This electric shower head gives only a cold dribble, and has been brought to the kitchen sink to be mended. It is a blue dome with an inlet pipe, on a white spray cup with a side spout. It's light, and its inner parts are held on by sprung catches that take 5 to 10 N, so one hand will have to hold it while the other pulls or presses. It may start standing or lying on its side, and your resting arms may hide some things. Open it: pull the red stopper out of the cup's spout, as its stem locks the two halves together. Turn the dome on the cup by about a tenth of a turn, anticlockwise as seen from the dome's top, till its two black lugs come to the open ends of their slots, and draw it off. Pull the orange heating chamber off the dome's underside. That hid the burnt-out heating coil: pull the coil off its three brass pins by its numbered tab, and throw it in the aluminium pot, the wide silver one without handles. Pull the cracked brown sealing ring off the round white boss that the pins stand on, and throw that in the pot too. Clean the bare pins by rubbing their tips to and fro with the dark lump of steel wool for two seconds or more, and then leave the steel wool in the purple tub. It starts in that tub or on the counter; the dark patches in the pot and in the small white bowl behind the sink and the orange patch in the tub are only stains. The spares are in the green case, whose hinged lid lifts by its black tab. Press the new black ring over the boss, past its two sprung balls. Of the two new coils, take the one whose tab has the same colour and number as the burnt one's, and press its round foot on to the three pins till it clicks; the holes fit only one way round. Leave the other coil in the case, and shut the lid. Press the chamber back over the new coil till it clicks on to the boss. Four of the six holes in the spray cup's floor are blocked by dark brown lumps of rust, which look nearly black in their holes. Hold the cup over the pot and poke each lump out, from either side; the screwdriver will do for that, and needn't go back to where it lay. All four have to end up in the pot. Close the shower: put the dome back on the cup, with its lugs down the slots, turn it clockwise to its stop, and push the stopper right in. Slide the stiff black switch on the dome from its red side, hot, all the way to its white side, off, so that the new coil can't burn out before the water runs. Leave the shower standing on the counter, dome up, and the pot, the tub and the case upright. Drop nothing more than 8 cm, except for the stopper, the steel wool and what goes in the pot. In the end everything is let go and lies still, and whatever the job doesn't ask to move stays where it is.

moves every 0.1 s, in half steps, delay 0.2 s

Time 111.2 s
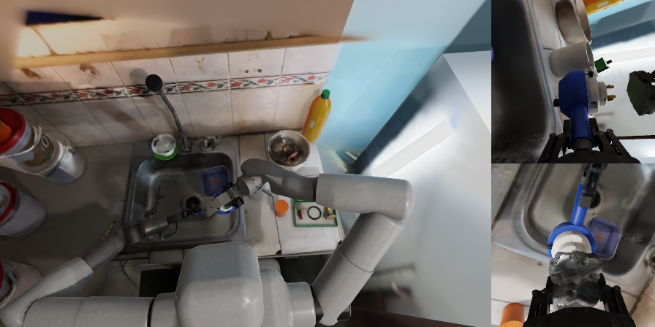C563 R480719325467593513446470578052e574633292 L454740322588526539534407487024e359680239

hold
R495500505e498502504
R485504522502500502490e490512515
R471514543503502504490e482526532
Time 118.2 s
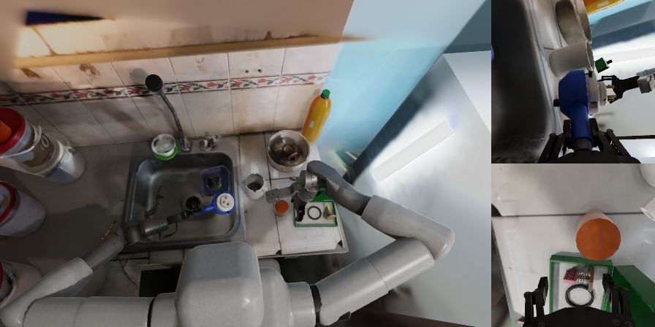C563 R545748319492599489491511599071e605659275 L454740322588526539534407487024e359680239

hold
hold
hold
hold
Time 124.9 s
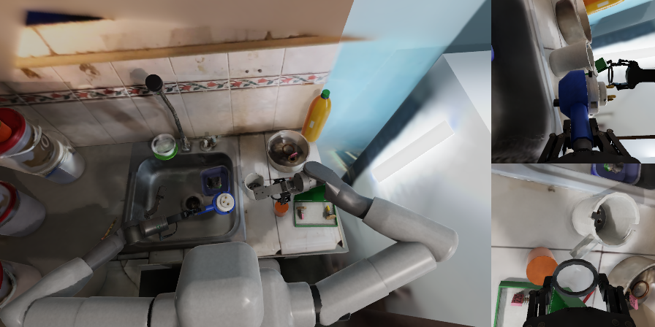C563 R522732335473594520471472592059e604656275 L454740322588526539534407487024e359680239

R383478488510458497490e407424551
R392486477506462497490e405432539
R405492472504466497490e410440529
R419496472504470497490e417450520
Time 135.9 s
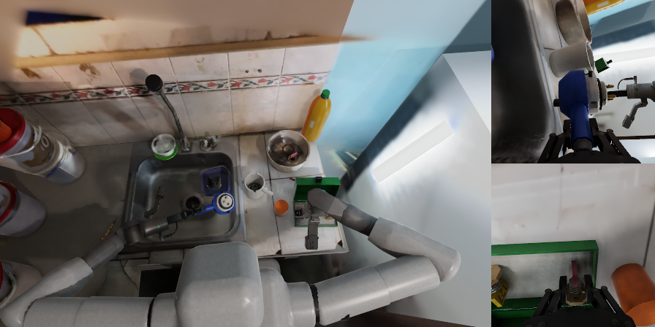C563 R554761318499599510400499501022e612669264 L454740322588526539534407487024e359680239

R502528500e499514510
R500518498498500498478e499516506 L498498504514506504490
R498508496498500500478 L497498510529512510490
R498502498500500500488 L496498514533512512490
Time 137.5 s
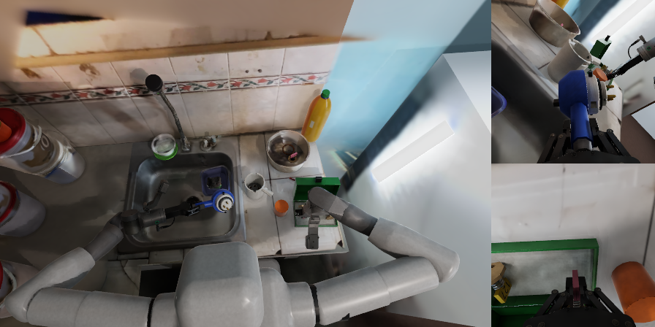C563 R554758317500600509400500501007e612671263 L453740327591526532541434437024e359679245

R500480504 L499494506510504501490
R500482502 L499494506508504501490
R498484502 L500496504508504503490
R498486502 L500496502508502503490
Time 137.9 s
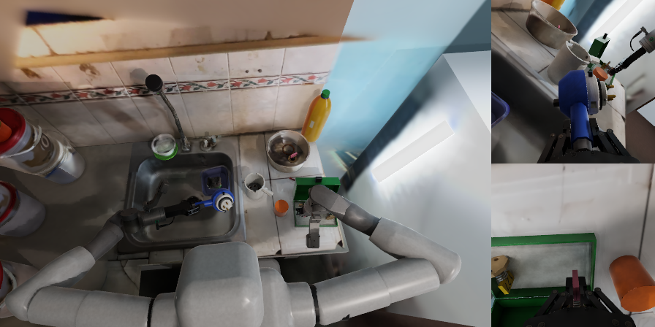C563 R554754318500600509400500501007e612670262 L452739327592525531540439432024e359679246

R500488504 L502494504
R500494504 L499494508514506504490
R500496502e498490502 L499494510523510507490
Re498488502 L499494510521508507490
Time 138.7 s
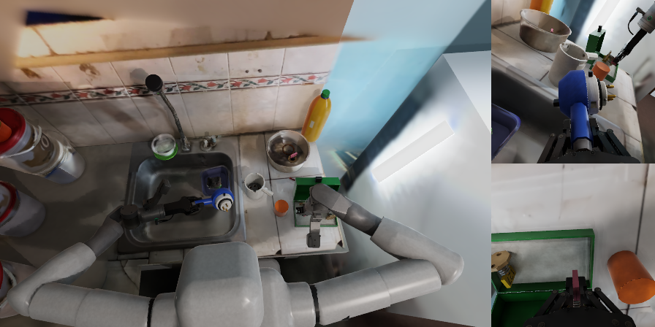C563 R554752318500600510400500501007e612669262 L452739329593525528537457418024e360679249

L499496506516506504490
L499496506517508506490
L499496508520508504490
L499496510518506504490
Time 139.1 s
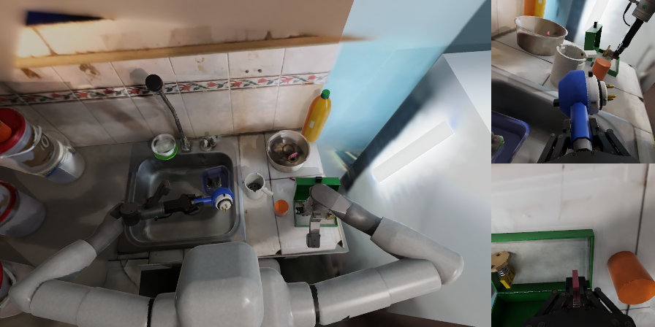C563 R554752318500600510400500501007e612669262 L452739330593525526534468411024e360679251

L499498508516506504490
L499496508518508504490
L499496508520508504490
L499496506518506504490
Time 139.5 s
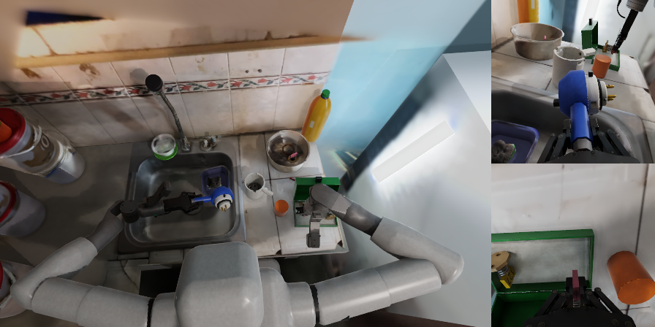C563 R554752318500600510400500501007e612668262 L452739331594525525530481406024e361679252

L500498504508504501490
L500498504
L500496504
L500496502
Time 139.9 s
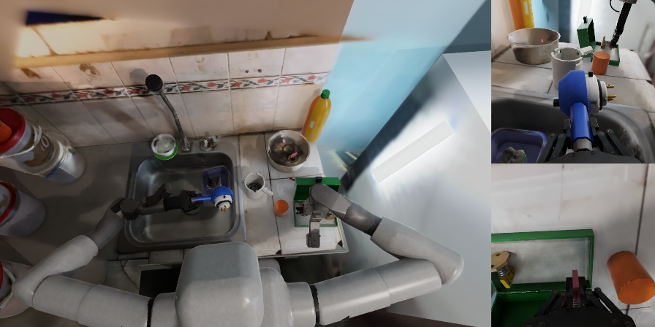C563 R554752318500600510400500501007e612668262 L451739332594525523526490404024e361679254

L500496502
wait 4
R500488500
R500476500
R500474502
R500486502
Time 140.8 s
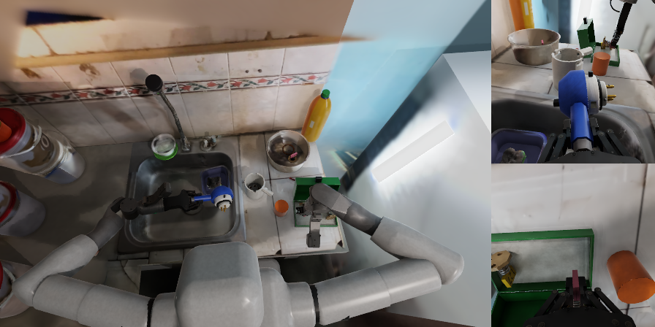C563 R554751318500600509400500501007e612668262 L451738332594525523526490404024e361679254

R500496500
hold
hold
hold
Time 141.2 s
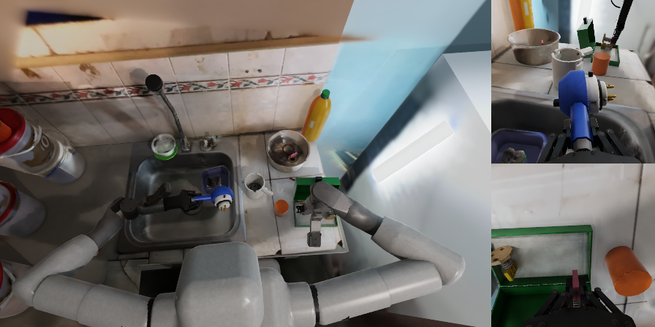C563 R554748318500600510400500501007e612668262 L451738332594525523526490404024e361679254

R494498501e497496508
R477494507498498502494e491486527
R448488516498494502494e477472556
R419488520496490503494e462464582
R387490515493486505494e446464600
R360492505491482509494e429470608
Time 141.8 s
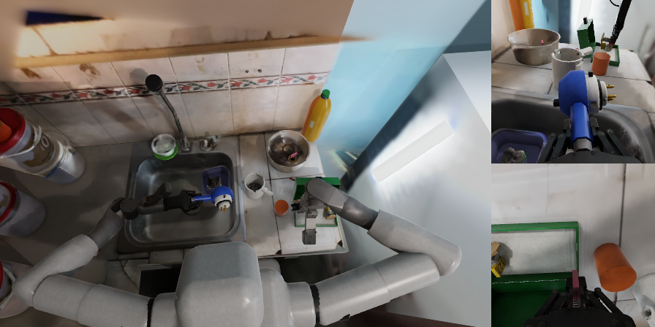C563 R546746320498600508400498499007e609665269 L451738332594525523526490404024e361679254

R334494486488480513494e412478612
R323496465486480514494e403488605
R321498444484480516494e396500594
R331498429482482518494e398510580
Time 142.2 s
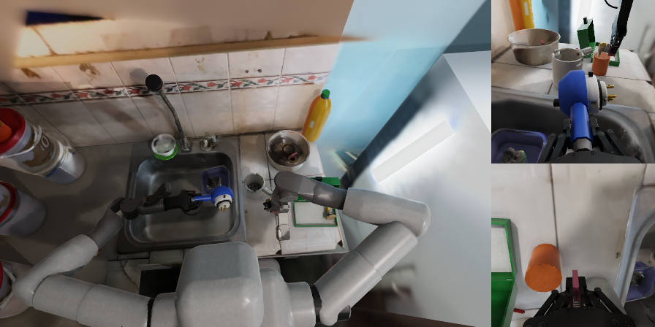C563 R516744319490599501401490488007e594659290 L451738332594525523526490404024e361679254

R356496424482486516494e408516561
R389494432486488512494e426516543
R433496456491492507494e453510525
R474500483e481506510
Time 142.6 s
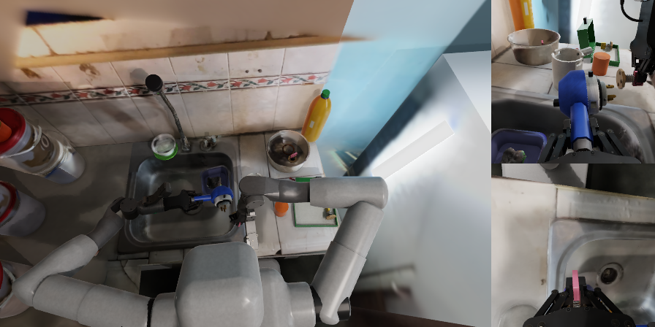C563 R485743305479597487405477479007e576660305 L451738332594525523526490404024e361679254

R494502497
hold
hold
hold
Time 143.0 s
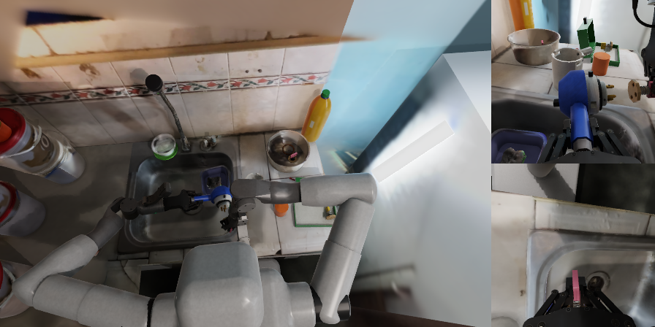C563 R479743301477596484406474477007e571661307 L451738332594525523526490404024e361679254

R495502509
R494502515
R494502519
R496502518e488480501
R496502516e488476499
R498502516
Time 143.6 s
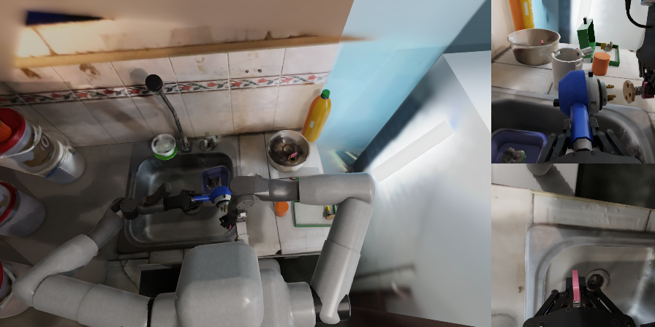C563 R478743304477596483406474478007e570661308 L451738332594525523526490404024e361679254

R498502514
R497502512
R497502510
R497502508e492486499
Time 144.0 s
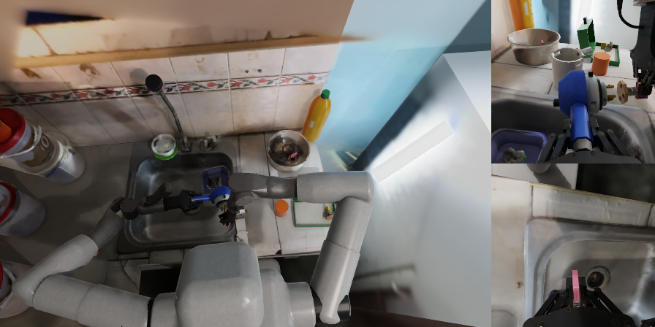C563 R477743307477596484406474478007e568658308 L451738332594525523526490404024e361679254

R499502508e492484499
R501500510
R499500508
R497502506
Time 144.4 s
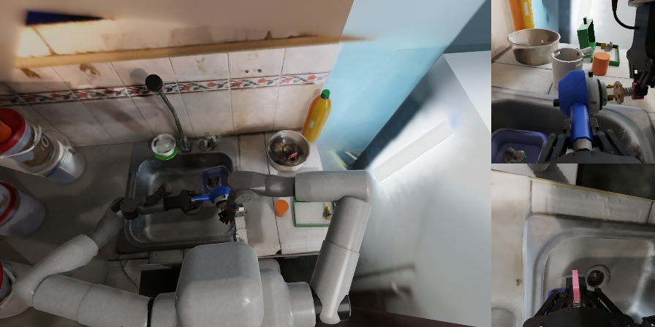C563 R477743309477596484406474477007e567657308 L451738332594525523526490404024e361679254

R497502506
R497502506
R499502506
R499502506
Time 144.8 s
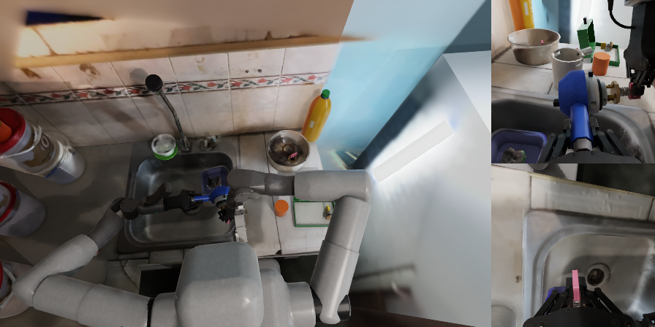C563 R476743310477596484406474478007e567657308 L451738332594525523526490404024e361679254

R499502506
R497502506e494490499
R497502506e494490499
R499500506
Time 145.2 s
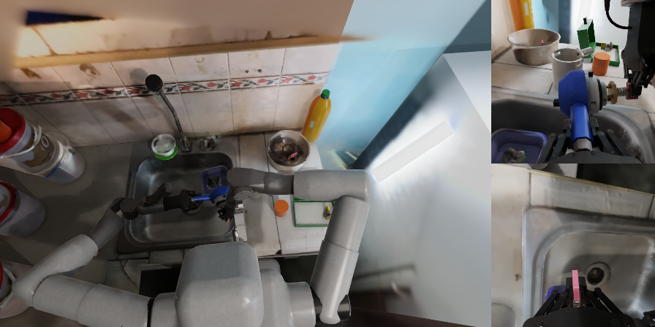C563 R476743311477596484406474478007e566657308 L451738332594525523526490404024e361679254

hold
hold
hold
hold
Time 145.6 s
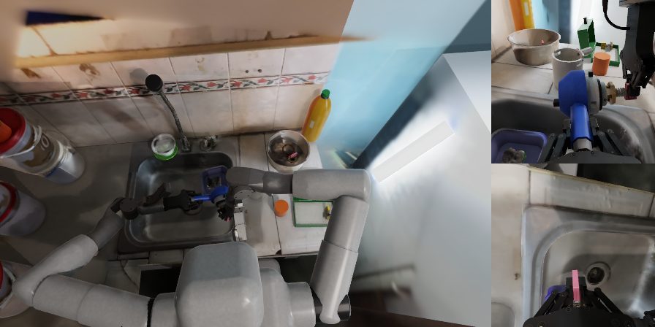C563 R476744312477596484406474477007e565656308 L451738332594525523526490404024e361679254

R500502504
R499502506
R499502508
R499502508
R499502510
R499500510
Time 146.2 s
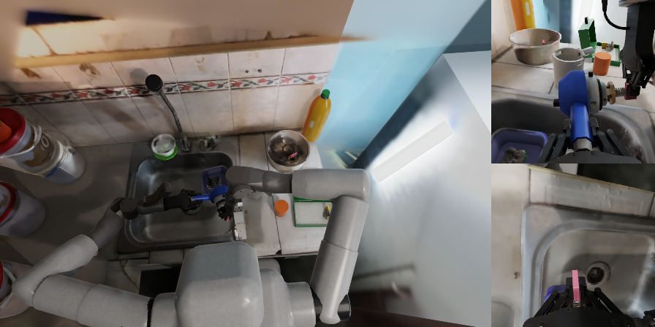C563 R476744312477596483406474477007e565656308 L451738333594525523527490404024e361679254

R497500512
R497502508
R499502506
hold
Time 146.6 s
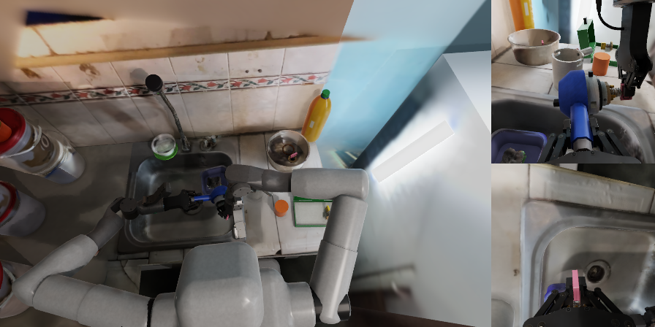C563 R475744314477596484406474477007e564656309 L451738332594525523526490404024e361679254

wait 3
R500500502502502500519
R500500502502502500519
R500500500500500500515
L498502504
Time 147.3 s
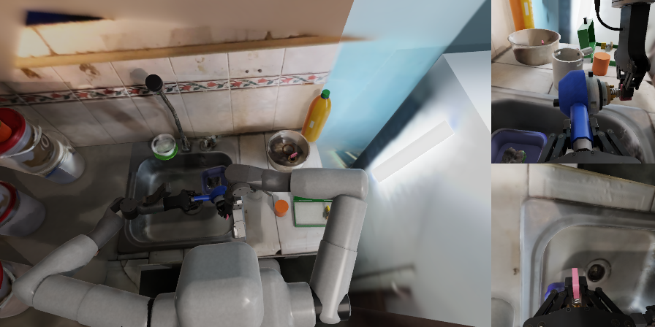C563 R475744315477596484406474478015e564656309 L451738332594525523526490404024e361679254

L498502504
hold
hold
R502488498500500500540
R504476500500500500540
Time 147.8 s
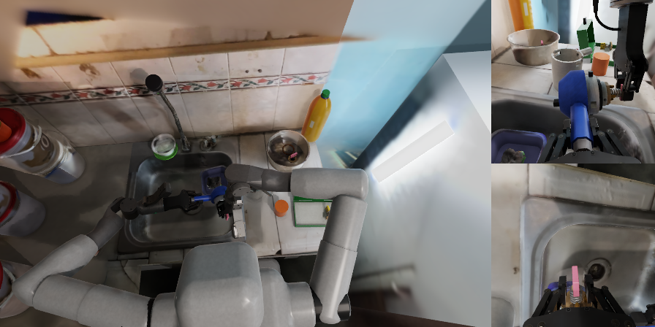C563 R475744315477596484406474478024e564656309 L451738332594524523526490404024e361679254

R503470504502500500535
R503468506502500500516
R505468505502500500507
R505468507
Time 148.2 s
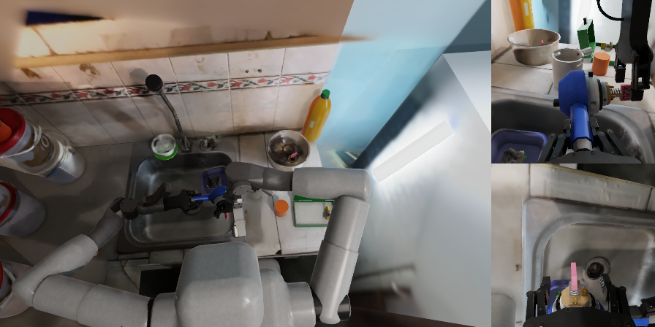C563 R476740315477596484406474478067e565654308 L451738332594524523526490404024e361679254

R505470505e499470488
R503476504e497470490
R503488506
hold
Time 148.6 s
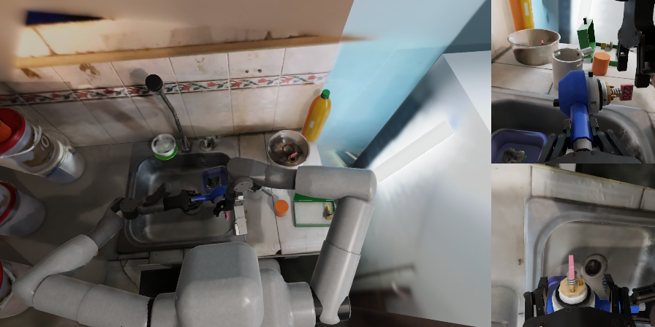C563 R477734315477596485406474478071e566651306 L451738332594524523526490404024e361679254

hold
hold
R524508515502502496500e511500495
R591528543510512487500e547498479
R671550567515524476500e588498458
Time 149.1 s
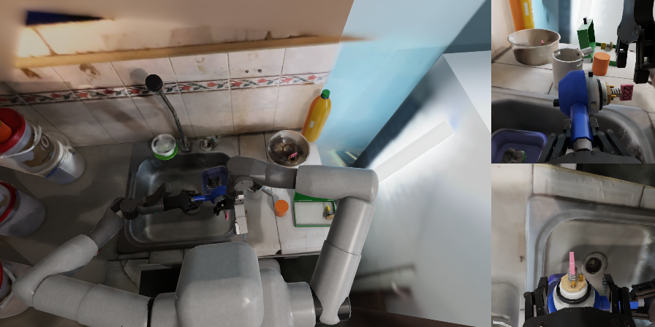C563 R478733316477596485406475478071e568649304 L451738332594524523526490404024e361679254

R718562561516532472500e610504439
R720560533511532473500e609512429
R683552500505526478500e591516430
R612534487501518488500e558512453
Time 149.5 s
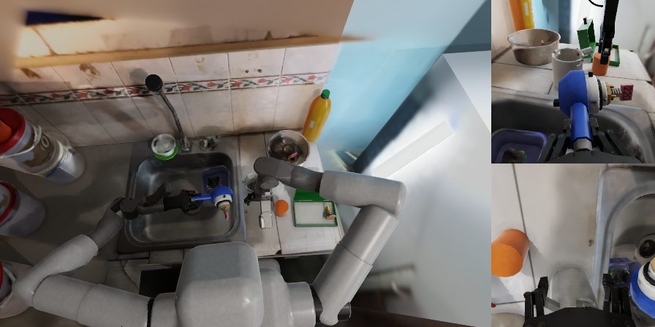C563 R512743328493600498401492492071e582649297 L451738332594524523526490404024e361679254

R543514491500508496500e525506479
R508502497
hold
hold
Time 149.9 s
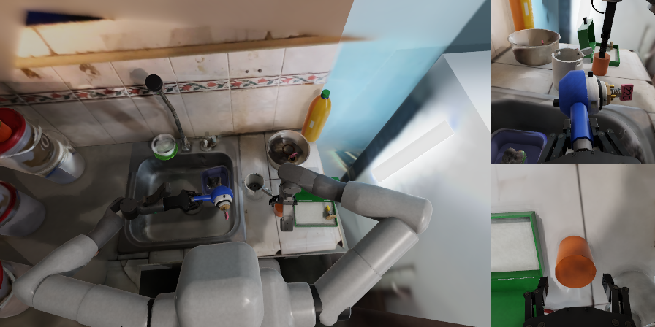C563 R532749327500600500400500502071e593651288 L451738332594524523526490404024e361679254

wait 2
R500510502 L500500498496498500490
R500522500 L500500498492496499490
R498532496 L502498496490494497490
R498534496 L500498496488494497490
R500534496 L500498496488496497490
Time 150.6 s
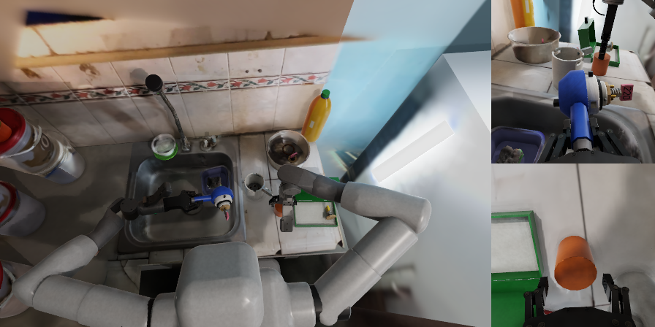C563 R532752327500600501400500502071e593652289 L452739332594525524527486405024e361679254

R500532498e503526510 L500498496490496497490
R500528496e503526508 L500498496492496497490
R498516496 L501498494481492494490
R498506498 L501498490469486492490
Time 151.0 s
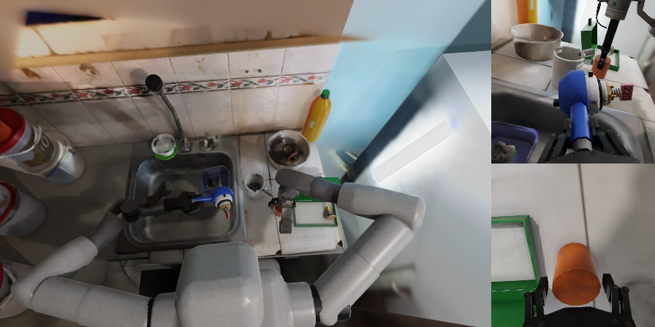C563 R532758327501600501400501502071e593655291 L452739331594525525530479407024e361679252

L501500488467486492490
L503498488467486490490
L503500488467486488490
L502500486467486488490
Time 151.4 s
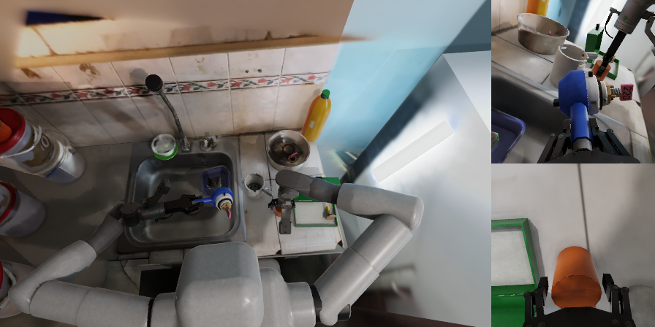C563 R532759327500600500400500502071e593657291 L452739330593525528537458417024e360679250

L502502486465486490490
L504502484465486490490
L504498484467486488490
L504498486467486486490
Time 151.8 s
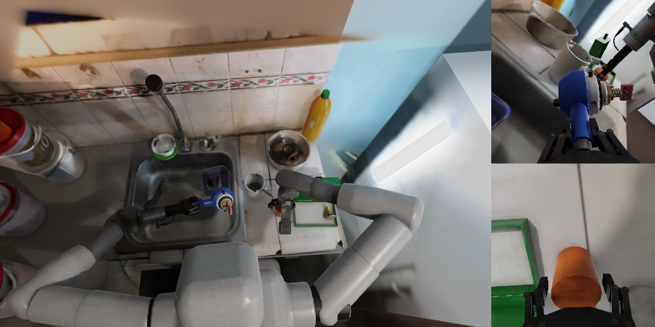C563 R532759327500600500400500502071e593657291 L453739328591525532541437434024e359679246

L504500486467486486490
Re504508498 L504502484467486488490
Re504508498 L504502484467486488490
L504500484467486486490
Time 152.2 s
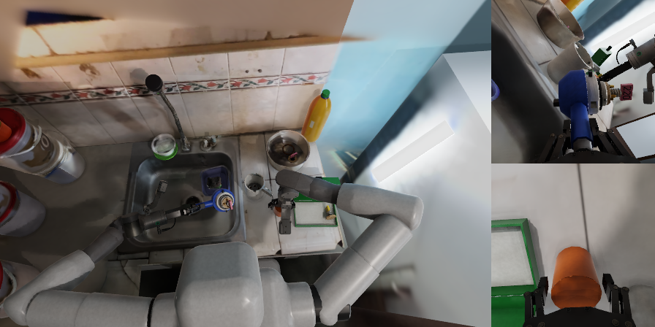C563 R532759327500600500400500502071e593657291 L453739326590525536540420456024e359680243

L504500482467486486490
L504502482467486486490
R502498500500500500460 L503500488481492490490
R502498500500500500460 L503500492494500497490
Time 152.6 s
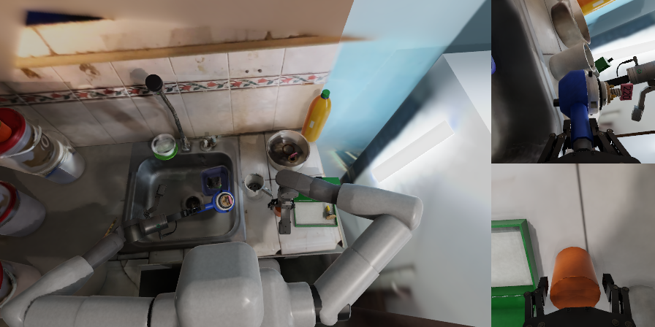C563 R531759327500600500400500502071e593658291 L454740324588526540536409481024e359680240

R500500500500500500460 L502498496
R500500500500500500460 L502496498
R500500500500500500460 L500496500
R500500500500500500460 L500494500
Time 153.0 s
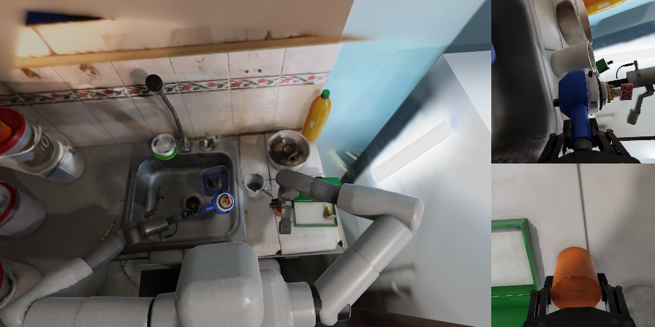C563 R532759327500600500400500502057e593658291 L454741322588526540534407487024e359680239

R500492500 L502496500
R500484500
R498482502
R498482502
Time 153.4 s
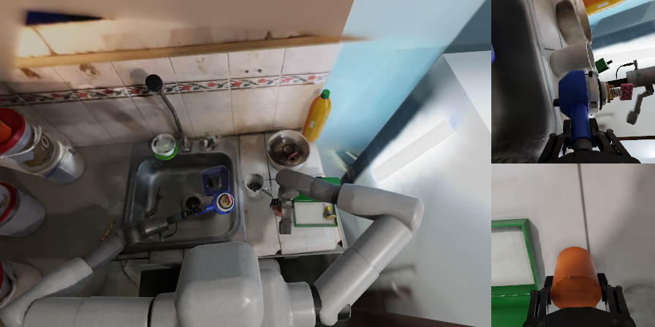C563 R532758327500600500400500503057e593658291 L454740322588526540534407487024e359680239

R500484500
R500484500
R498486500
R498488500
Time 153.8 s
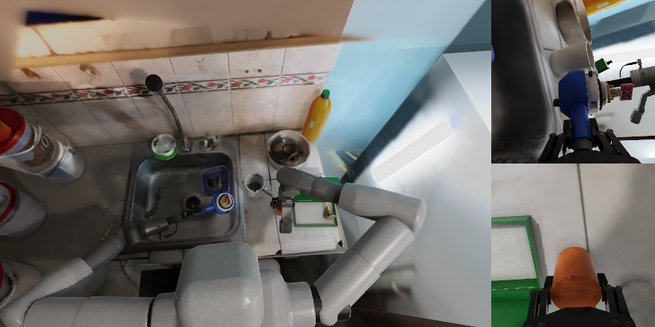C563 R532755327500600500400500503057e594656290 L454740322588526540534407487024e359680239

R500490500
R500490500
R498490500
R498490500e496484498
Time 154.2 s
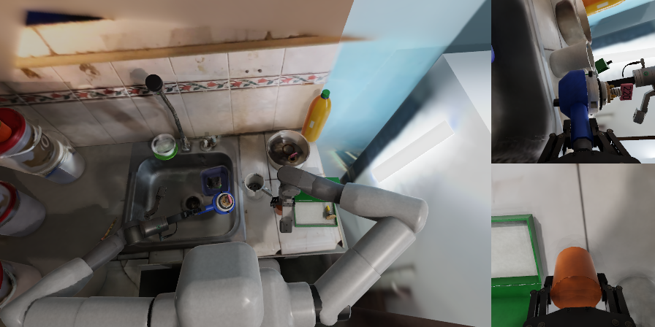C563 R532753327500600500400500503057e594656289 L454740322588526540534407487024e359680239

R500492500e496484498
R500492500
R498492500
R498492500
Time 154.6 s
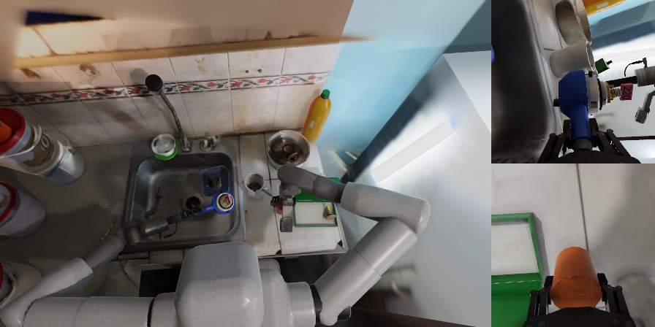C563 R532751327500600500400500503057e594654289 L454740322588526540534407487024e359680239

R500492500
R498492500
R498492500
R498492500
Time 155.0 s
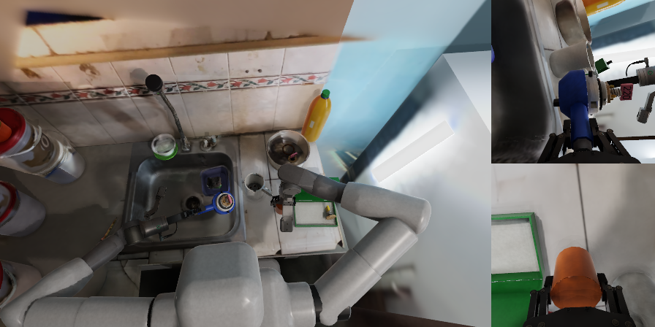C563 R532750327500600500400500503057e594653289 L454740322588526540534407487024e359680239

R500494500
hold
hold
hold
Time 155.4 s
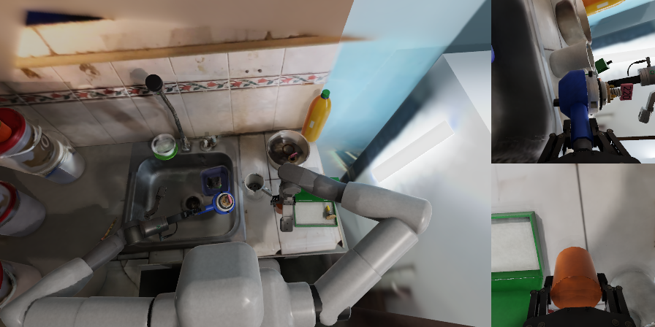C563 R532749327500600500400500503057e594653288 L454740322588526540534407487024e359680239

hold
R498486500
R498476500
R500470502
R500470502
R500478502
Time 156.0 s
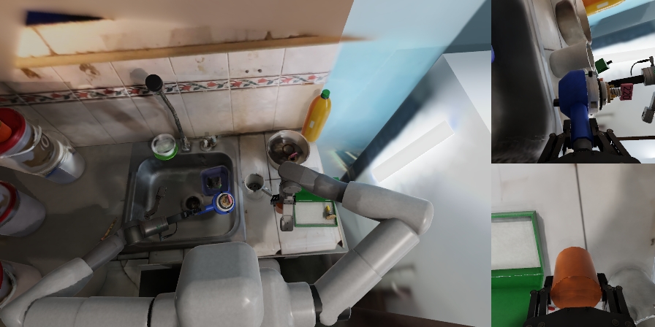C563 R532746327500600500400500503057e594652288 L454740322588526540534407487024e359680239

R500478502e495476491
R500474502e493472491
R500470504
R502470502
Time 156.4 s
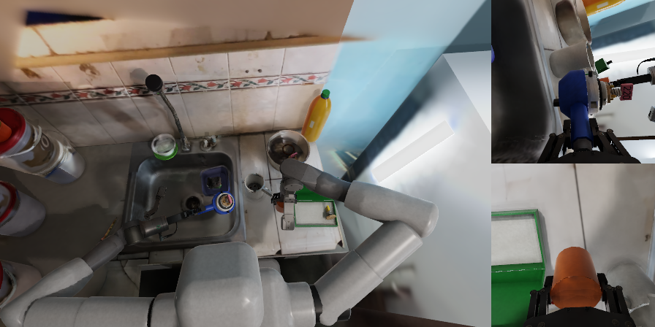C563 R532741326500600500400500503057e594649286 L454740322588526540534407487024e359680239

R502480502
R500490504
hold
hold
